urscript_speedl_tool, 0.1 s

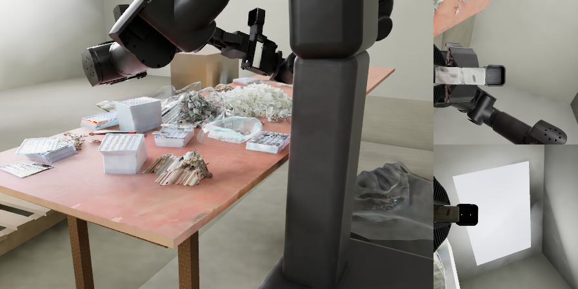R -48 59 1158, -84 -37 -41, -51 26 82, 17. L -62 90 1140, 82 -15 56, 51 -28 -82, 17. Camera 391, 0 31 95, 100 0 0

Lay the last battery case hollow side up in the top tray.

speedl(in_tool([0.000, 0.000, 0.000, 0.00, 0.00, 0.00]), a=5) # right
rq_move(224) # right
speedl(in_tool([0.000, 0.000, 0.000, 0.00, 0.00, 0.00]), a=5) # left
rq_move(217) # left
